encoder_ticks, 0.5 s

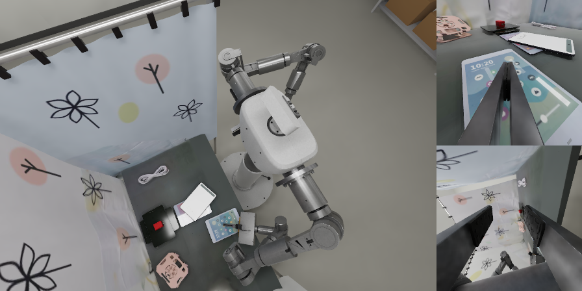R joints 165 106 -136 121 -25 51 -111, 58 -193 212, 99 8 -14, -15 18 -97, 45. L joints -140 -89 73 114 37 -113 49, 321 248 29, 78 -49 -37, -54 -84 -1, 0. Camera 346 200 1302, -14 -31 -94, -90 43 0
3928,3260,496,3425,1764,2628,790,45,451,1035,2883,3340,2465,765,2605,0

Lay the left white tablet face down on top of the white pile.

3928,3260,496,3425,1764,2628,790,45,507,1036,2894,3324,2495,722,2625,0
